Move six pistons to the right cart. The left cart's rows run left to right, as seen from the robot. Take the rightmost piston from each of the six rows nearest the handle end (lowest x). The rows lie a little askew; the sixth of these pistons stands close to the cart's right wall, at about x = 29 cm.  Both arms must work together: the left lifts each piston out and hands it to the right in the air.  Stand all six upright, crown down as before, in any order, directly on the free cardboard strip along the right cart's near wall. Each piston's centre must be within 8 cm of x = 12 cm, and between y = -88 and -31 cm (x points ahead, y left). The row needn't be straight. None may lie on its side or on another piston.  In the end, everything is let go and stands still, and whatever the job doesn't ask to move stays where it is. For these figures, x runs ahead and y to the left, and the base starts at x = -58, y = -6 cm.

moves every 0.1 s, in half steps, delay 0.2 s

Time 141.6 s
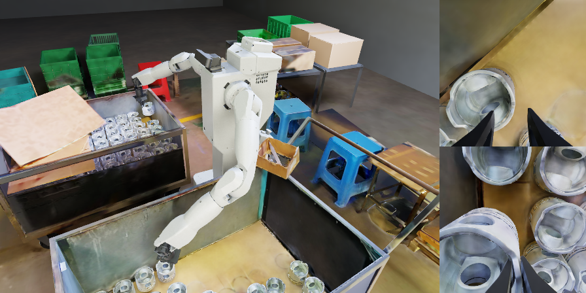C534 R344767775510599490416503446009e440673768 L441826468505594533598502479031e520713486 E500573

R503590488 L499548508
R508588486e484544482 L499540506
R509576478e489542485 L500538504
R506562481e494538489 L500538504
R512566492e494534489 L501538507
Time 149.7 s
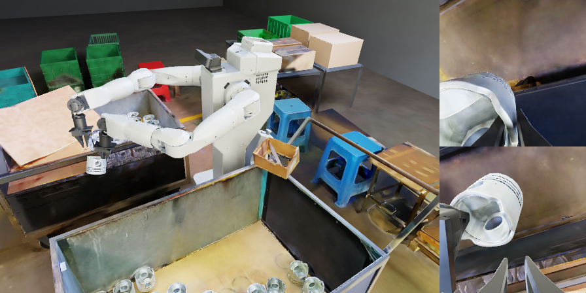C534 R329710552507596474402501479017e389664654 L350731549484597484598518511012e456680510 E500573

L496492498
hold
L500506500
L499504502
L500504500
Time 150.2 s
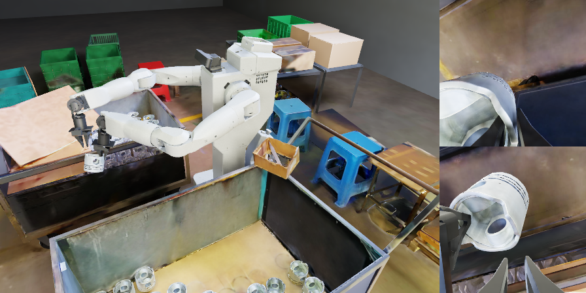C534 R329710552507596474402501478017e389664654 L349727549481597484597521510012e456679510 E500573

L500504500
L501504498
L500504500
hold
hold
hold
R500502500500502500515
R500502500500502500515
R500502500500500500510
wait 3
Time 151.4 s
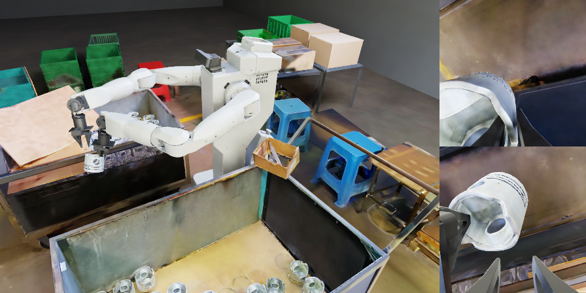C534 R329710552506596474402501479031e389664654 L349727549481597484597521510012e456679510 E500573

R505506489496490498500
R509510478494480498500
R513524471495482496500
R513538469495486496500
R511550474497492497500
R506554481
R502546486
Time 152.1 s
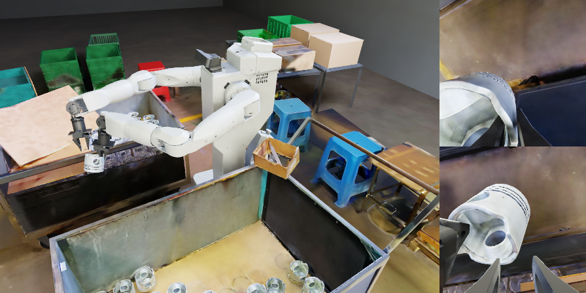C534 R330713547510595471405500468031e391666649 L349727549481597484597521510012e456679510 E500573

R501538487
R501524492
R502512496
R500506500
R499504502
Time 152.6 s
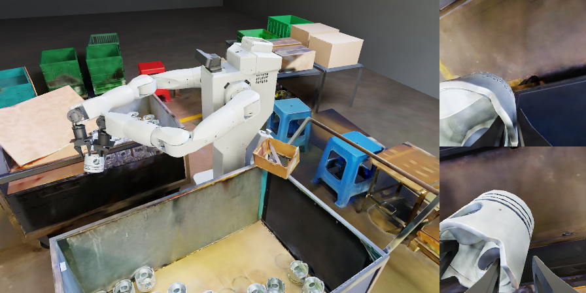C534 R331721544511595471406501467031e392670645 L349727549481597484597521510012e456679510 E500573

R499504502
R499504502
R500504500
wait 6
R500504500500500500469
R500502500500500500469
R498502499500500500481
R502502501501500498483 L501504503
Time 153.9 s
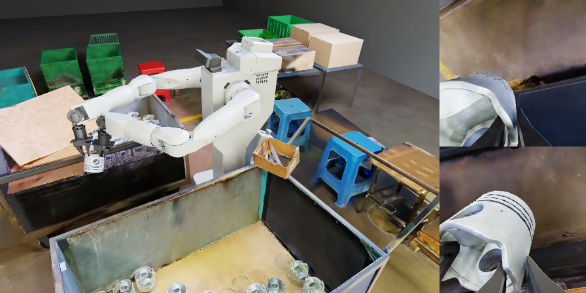C534 R331721544511595471406501466018e392670645 L349727549481597484597521510012e456679510 E500573

R501502503501500498483 L501504503
R501502503501500498483
hold
hold
hold
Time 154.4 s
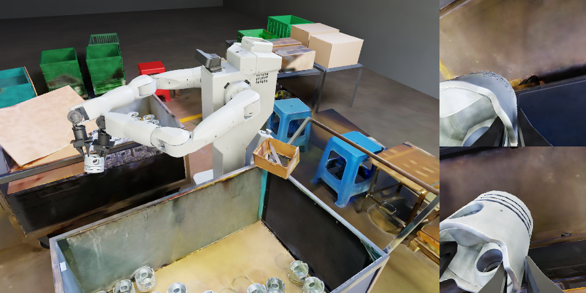C534 R331721544511595471406501466017e392670645 L349727549481597484597520510012e456679510 E500573

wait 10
L499504497500500500520
L499504497500500500520
R503500499500500500484 L501504498498500499518
R507494494498498499490 L507514499
R502494494499498502490 L506514496
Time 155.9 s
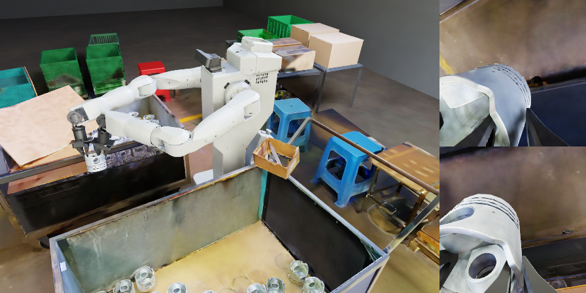C534 R330723545511595472405501468010e392671645 L348725550479596484597523510029e456679510 E500573

R502494494500498500490 L506512496
R502494494 L506512496
R502496496 L512502498499500502500
L516488503499502508500
L525458507499502513500
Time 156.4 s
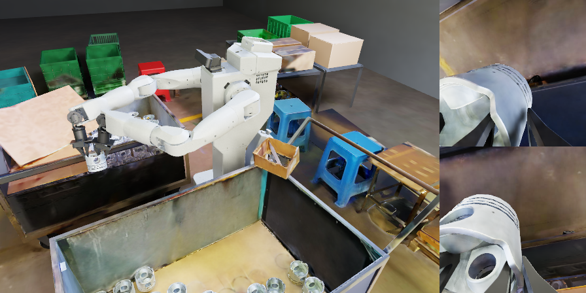C534 R330722545511595472406502467010e392671645 L348725550479596483597523510031e456678509 E500573

R493502501 L531434513499502513500
R493506501 L540402524501502509500
R493506501 L548378529502502505500e517422470
R479504504498502504490 L557394529e522422470
R470500504 L562416522
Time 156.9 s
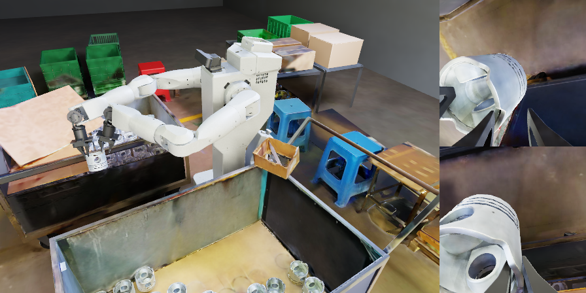C534 R331721544512595472406502466010e392670645 L355713551472594481595530509031e461673503 E500573

R463490536491500501490 L552452516
R465478566486498503490 L540484513
R481474585484498502490 L523498512e510472491
R475482603488502503490e473506634 L512502507e506470496
R478488606487504505490e480510637 L506494507
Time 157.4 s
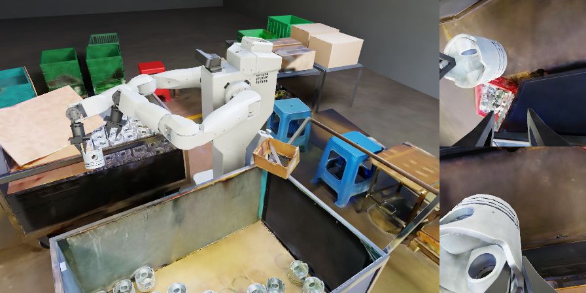C534 R327718548511594466407498464010e391670650 L365698554469593482594532509031e465661498 E500573

R494486595488502503490e488510628 L501486509
R506486592487500501490e494510624 L504498511
R507484584488500502490 L505502509
R508484588486500503490 L504504506e502484501
R506488581488500503490 L502504505e502482501
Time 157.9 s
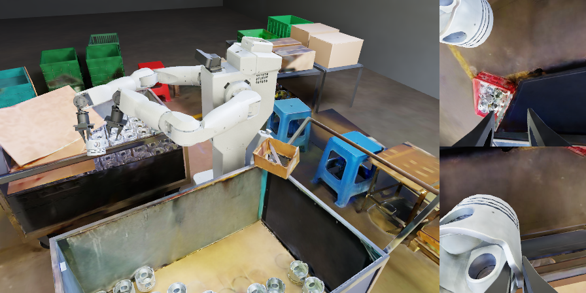C534 R324714570507590458406491466010e387671678 L366697554470594481594532509031e466657497 E500573

R507490590488500503490
R504494582492500503490 L497494501
R505492589490500502490
R507492575490500502490 L502508501
R512492584488498503490 L500506500
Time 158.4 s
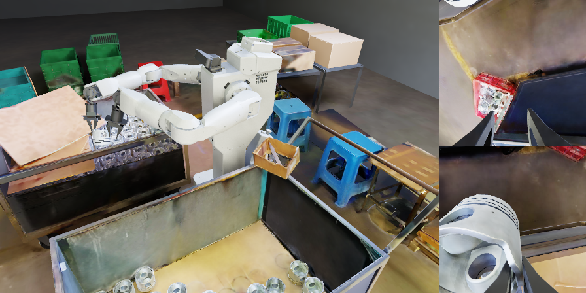C534 R326711590505587451407486466010e390672702 L366697555470594482594532509031e466656497 E500573

R507496575492500503490
R506498592490500502490
R504498576492502503490
R505500594492500503490
R502504575
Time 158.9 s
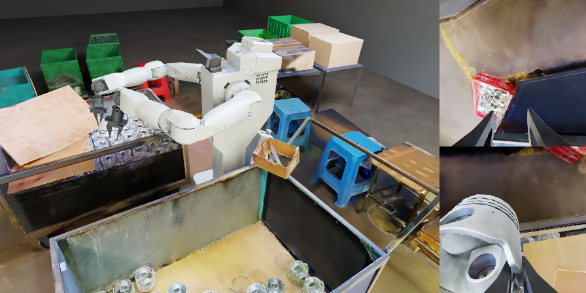C534 R328709608504583445408481465010e397673720 L366697555470594482594532509031e466655497 E500573

R504504591495500502490 Le503492499
R503504569 Le502492501
R503512595495500502490
R495522628498500504490
R490538655503502503490
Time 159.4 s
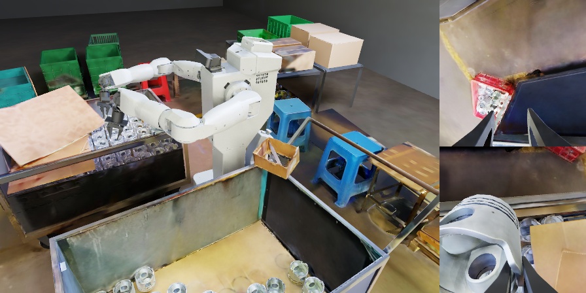C534 R330710628503582442409478465010e406673736 L367698555471594482595531509031e466654497 E500573

R482550669508504501490 L501504498
R476560662512504503490
R479562650514502502490
R478562643517500501490
R479562639517500501490 L500504500
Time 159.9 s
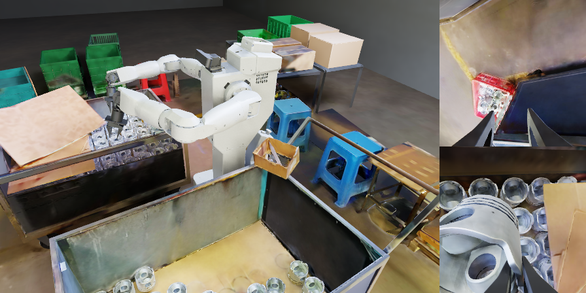C534 R327719665501585448410478463010e418673751 L366697555470594482594532508031e466654497 E500573

R480562644521502502490
R482562647523502501490
R487554656524502500490
R489548657523502501490
R496538657522502501490
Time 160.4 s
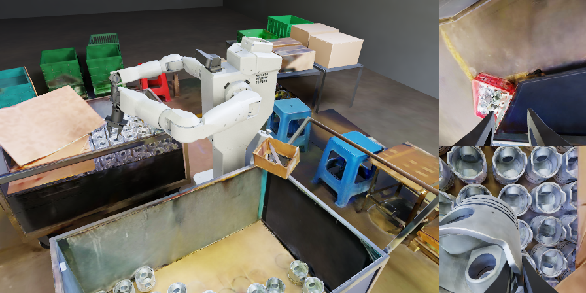C534 R322733698501593464411485458010e423673756 L366697555470594482595532508031e466654497 E500573

R501532659522502501490
R508526663522502501490
R512522664523500503490
R518522667522500501490
R520522665522502501490
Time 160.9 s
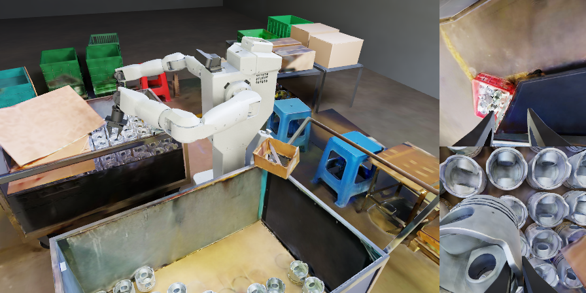C534 R321740735499598482411491455010e428672760 L366697555470594482594532508031e466654497 E500573

R522524666521502502490
R527526664521500502490
R531540661520500500490
R536552659520500500490
R535572626516502498490
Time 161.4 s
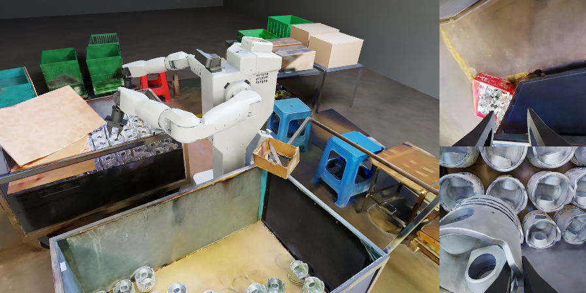C534 R325744773496600498412496452010e433672764 L366697555470594482595532508031e466654497 E500573

R532582592512502497490
R524572550508500497490
R515560522506498496490
R507534503
R504520502
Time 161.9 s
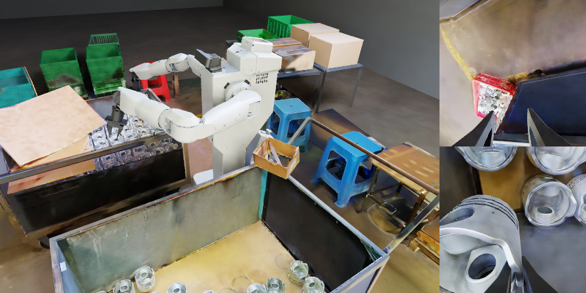C534 R332757797496600507412500453010e434674765 L366697555470594482595532508031e466654497 E500573

R506510507
R511506515
R511506520
R512506518
R511506515
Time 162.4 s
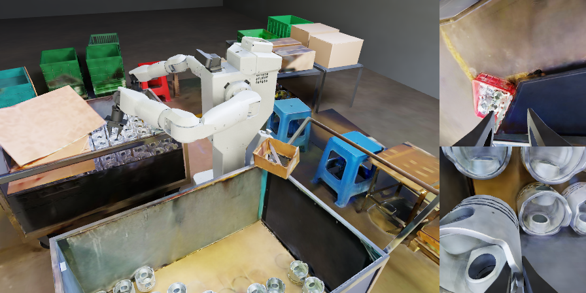C534 R330760794496600506412499452010e433675764 L366697556470594482595532508031e466654497 E500573

R507506509
R505504504
hold
hold
hold
